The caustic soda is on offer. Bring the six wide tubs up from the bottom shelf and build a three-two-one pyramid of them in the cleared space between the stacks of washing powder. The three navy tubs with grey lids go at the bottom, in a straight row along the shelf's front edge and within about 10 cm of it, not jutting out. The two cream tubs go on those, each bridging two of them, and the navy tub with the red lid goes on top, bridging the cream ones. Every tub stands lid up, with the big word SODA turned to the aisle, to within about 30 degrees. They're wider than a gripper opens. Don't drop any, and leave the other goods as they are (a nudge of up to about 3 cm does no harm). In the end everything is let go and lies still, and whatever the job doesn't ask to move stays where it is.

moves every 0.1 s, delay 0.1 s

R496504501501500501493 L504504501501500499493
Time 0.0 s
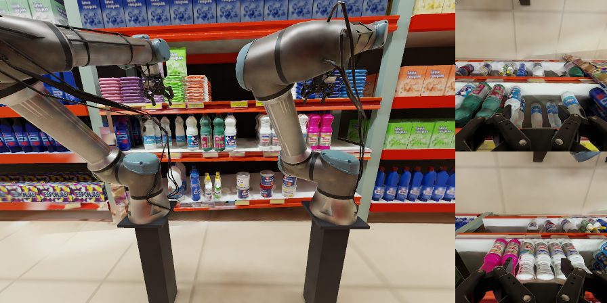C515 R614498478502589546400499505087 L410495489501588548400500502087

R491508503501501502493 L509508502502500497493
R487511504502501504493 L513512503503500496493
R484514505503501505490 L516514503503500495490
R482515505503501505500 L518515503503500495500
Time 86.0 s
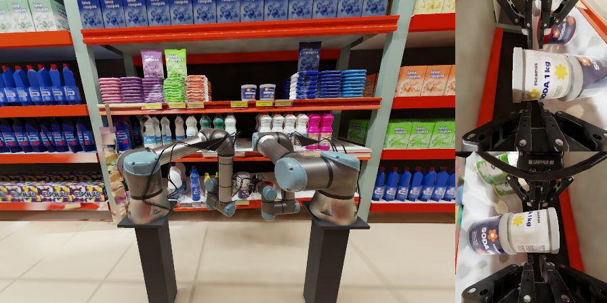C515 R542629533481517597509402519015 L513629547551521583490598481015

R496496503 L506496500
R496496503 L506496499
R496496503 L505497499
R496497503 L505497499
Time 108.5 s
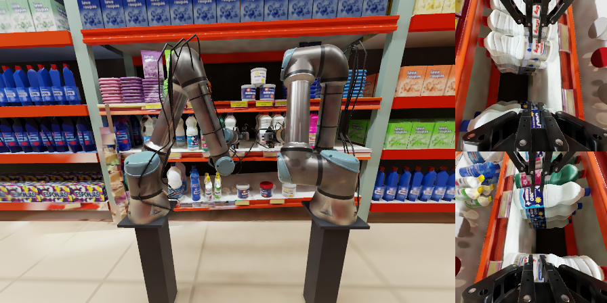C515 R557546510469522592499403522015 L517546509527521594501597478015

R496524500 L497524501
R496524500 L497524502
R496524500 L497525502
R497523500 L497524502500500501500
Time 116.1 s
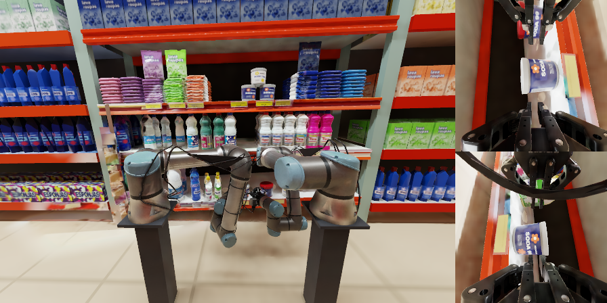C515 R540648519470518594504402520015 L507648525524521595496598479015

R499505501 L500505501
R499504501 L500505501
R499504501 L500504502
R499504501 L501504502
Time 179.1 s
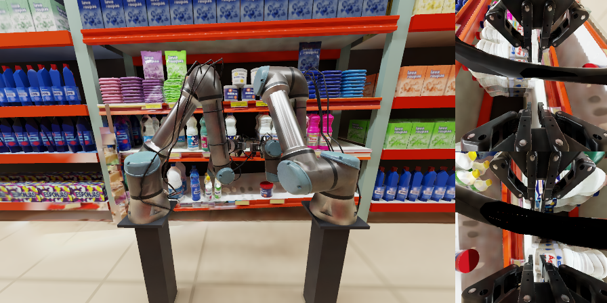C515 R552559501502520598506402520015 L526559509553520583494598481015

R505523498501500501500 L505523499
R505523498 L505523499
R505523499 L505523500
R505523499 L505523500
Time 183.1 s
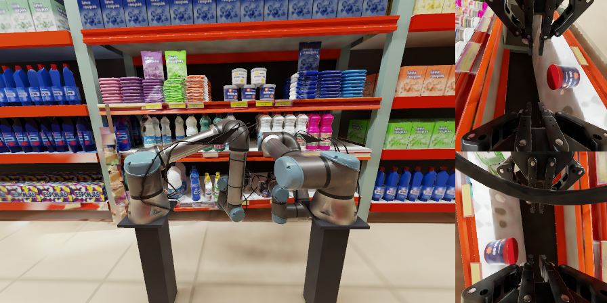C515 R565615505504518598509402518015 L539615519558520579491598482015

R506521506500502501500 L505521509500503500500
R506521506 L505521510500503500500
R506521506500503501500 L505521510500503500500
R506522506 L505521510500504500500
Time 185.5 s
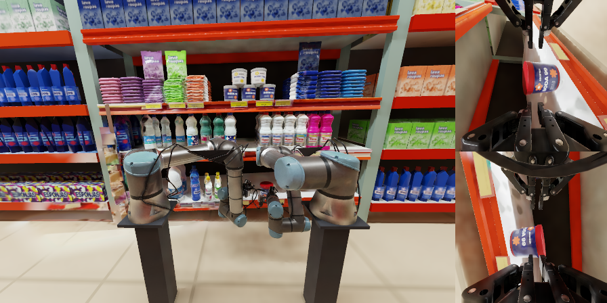C515 R572643513517519597513402517015 L546643533571521567487598483015

R502511503 L503511506
R502510502500502500500 L503510505501502500500
R501509502 L502509505501502500500
R501508502 L502508504
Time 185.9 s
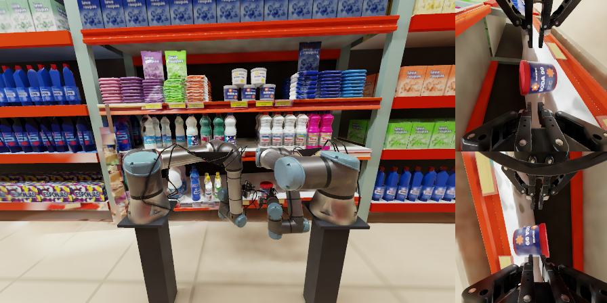C515 R573646514518519597513402516015 L547646534572521566487598484015

R501507502501502501500 L502507504500502500500
R501506502 L502506504
R501505501 L502505503
R500505501 L502505503
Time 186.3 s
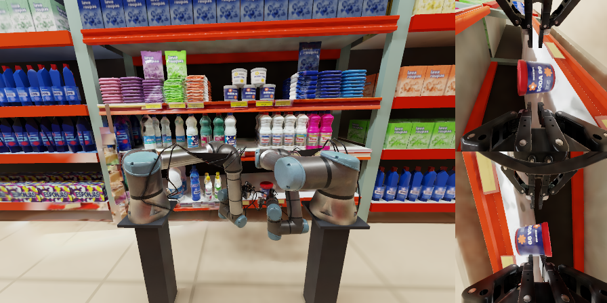C515 R573648514519518596514402516015 L547648535573520565487598484015

R500505501 L501504503500501501500
R500504501 L501504502
R500504501 L501504502
R500504501500501500500 L501503502500501500500
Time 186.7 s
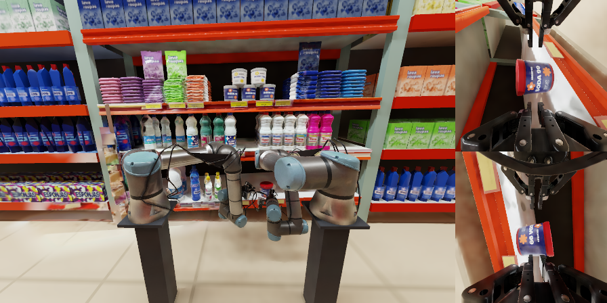C515 R574649515520518596514402515015 L548649536574521564486598484015

R501504501 L501503502
R501504500 L501503502
R500503500 L501503502500501500500
R500503500 L501503502
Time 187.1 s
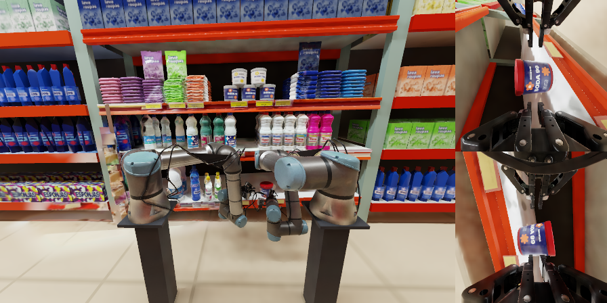C515 R574650515520518596514402515015 L548650537574521564486598484015

R500503501 L501503502
R500504501 L501504502501501500500
R500503501500501500500 L501503502
R500503500 L501503501
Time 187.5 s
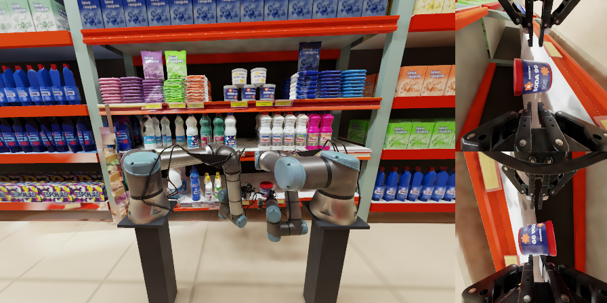C515 R574651515521518596514402515015 L548651537575521563486598484015

hold
hold
hold
hold
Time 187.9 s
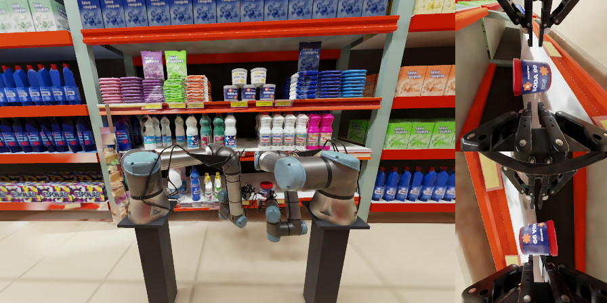C515 R574651515521518596514402515015 L548651537575520563486598485015

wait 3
R504499505 L504499505
R508499510 L508499509
R512499514 L512499513
R515498517 L515499515
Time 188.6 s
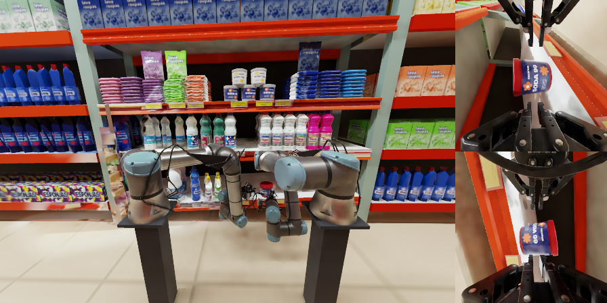C515 R574652516521518596514402515015 L549651538575520563486598485015

R516497520 L516499517
R516497520 L517499517
R516497519 L516499516
R514497518 L515499515
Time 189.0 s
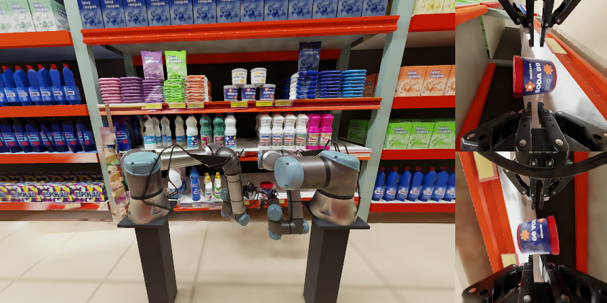C515 R578652520521518596514402516015 L553651542575520563486598485015

R513497516 L513499514
R512497515 L512500513
R511497514 L511500511
R509498511 L508500508
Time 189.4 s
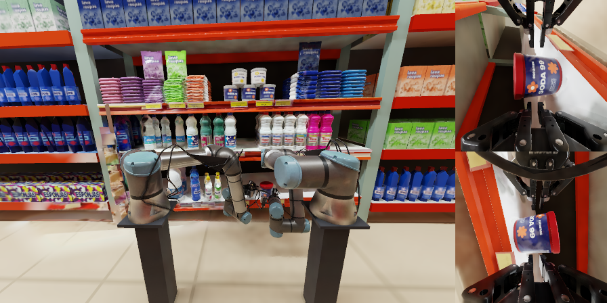C515 R581651523521518596514402516015 L556651545575520563486598485015

R508498510 L508500508
R507498509 L507500507
R507498509 L507500507
R506498508 L506500506
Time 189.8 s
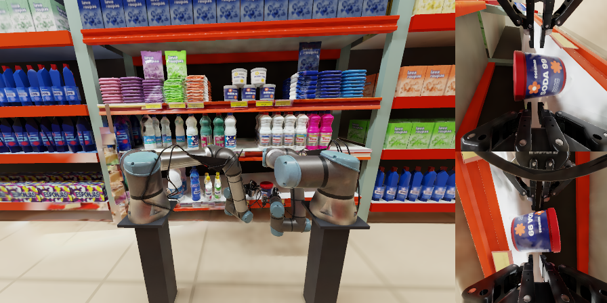C515 R583651525521518596514402516015 L558651547575520563486598485015

R506498508 L505500506
R506498508 L505500506
R506497507 L505500506
R506497507 L505500505
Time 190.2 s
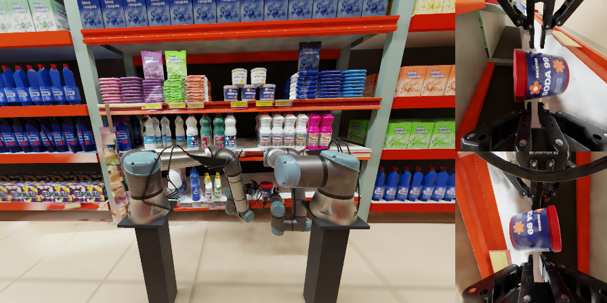C515 R584651527521518596514402516015 L559651549575520563486598485015

R504497507 L505500503
R502498507 L505500502
R501498507 L505500500
R500498506 L504500500
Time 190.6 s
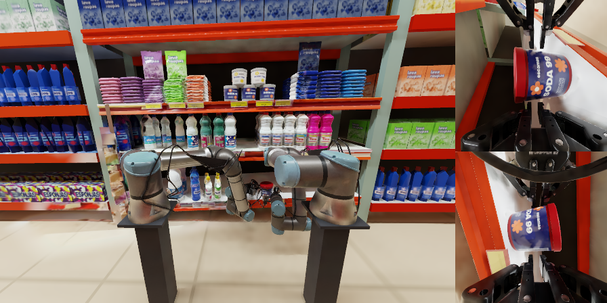C515 R585651528521518596514402516015 L561651550575520563486598485015

R499498505 L504500498
R498498505 L504500498
R498498504 L504501497
R497498504 L503501497
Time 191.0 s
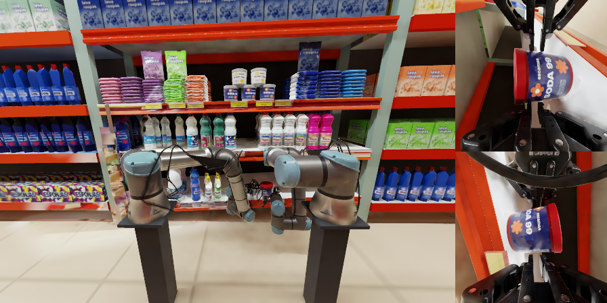C515 R585651529521518596514402516015 L561650550575520563486598485015

R497497504 L503501497
R497497504 L503500497
R497497504 L503500497
R497498504 L503500496
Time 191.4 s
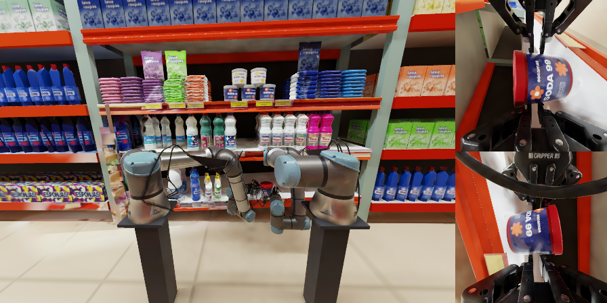C515 R584651530521518596514402516015 L562651549575520563486598485015

R497498504 L503500496
R497498504 L503500496
R498498503 L503500497
R498498503 L503500497
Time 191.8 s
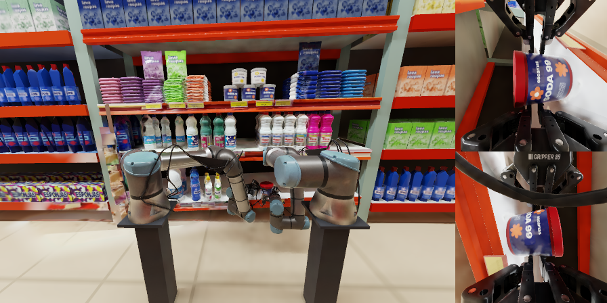C515 R584651530522518596514402515015 L562651549574520564486598485015

R498497503 L503500496
R498497503 L503500496
R498497502 L503500496
R498497502 L503500496
R498497502 L504500497
R498497502 L504500497
R497490500 L502493494
R496484498500498500500 L500486492
R492473490500495500500 L494475482499499500500
R488465483500493500500 L489465475499498499500
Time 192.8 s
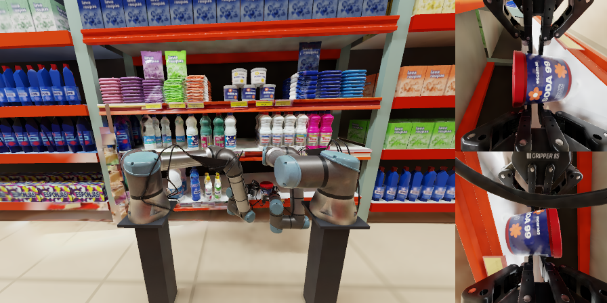C515 R583650530522519596514402516015 L562650548574521564486598485015

R482455472501490500500 L481455462499496499500
R477448464501487500500 L475448452499494499500
R473442458501485500500 L469442445499493498500
R470438454501483500500 L465437440499493498500
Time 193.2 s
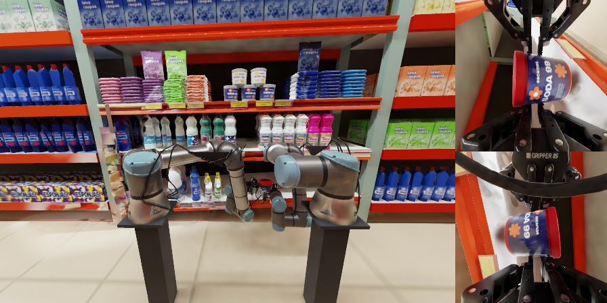C515 R580641524515519597513402517015 L557641540572521566486598483015

R476451464500487500500 L473450453499494498500
R474450464500486500500 L471449452499494498500
R472448463500486500500 L469447451499494498500
R468445462500484500500 L464444448499493498500
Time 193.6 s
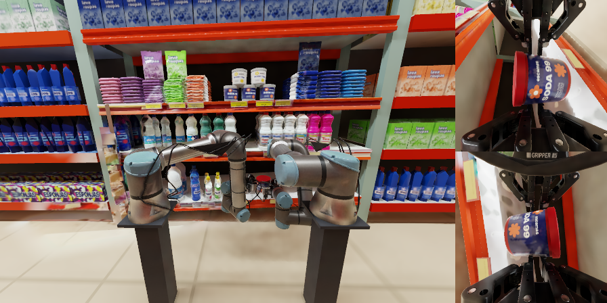C515 R573629514503519598511402519015 L549629528568521570488598482015

R464441461501483500500 L460440446499492498500
R471454471501486500500 L468453458500494498500
R469454475501486500500 L466453462500494498500
R466454479501485500500 L464453465500493498500
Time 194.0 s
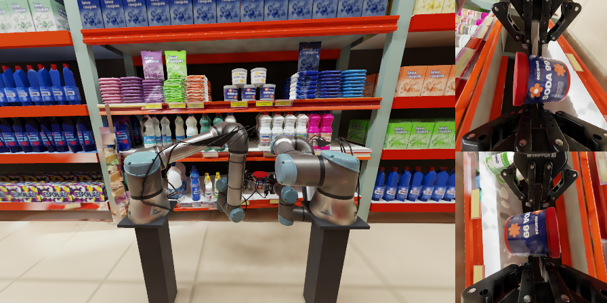C515 R566617505490519598509402520015 L540617516564521574491598480015

R461449484501483500500 L459449469500491498500
R457445488501482500500 L454445471500489497500
R456441494502481500500 L454441477501488497500
R457439499502481500500 L455439481501487498500
